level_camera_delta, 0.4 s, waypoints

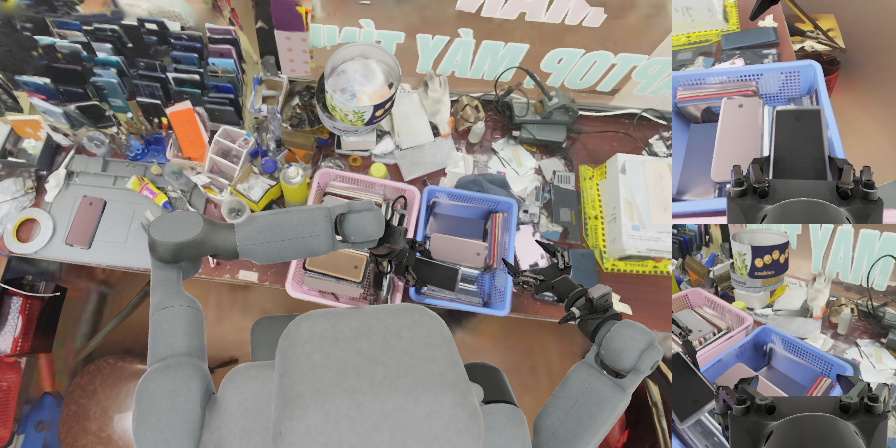R 414 1096 274, -37 58 73, 88 -2 47, 89. L 219 1181 242, 63 76 -18, -28 0 -96, 67. Camera 1322, 0 96 29, 100 0 0

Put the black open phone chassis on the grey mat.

L340492524501470500459
